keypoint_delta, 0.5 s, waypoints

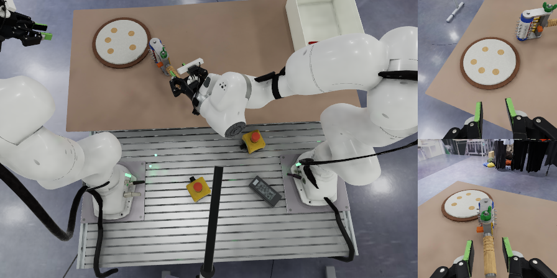R -112 904 525, -53 36 77, 82 0 57, 47. L -573 848 647, 59 71 38, 54 0 -84, 40. Camera 1083, -1 96 29, 100 1 0

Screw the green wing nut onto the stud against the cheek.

R502501499504500503497500498 L500500500502500496498500504
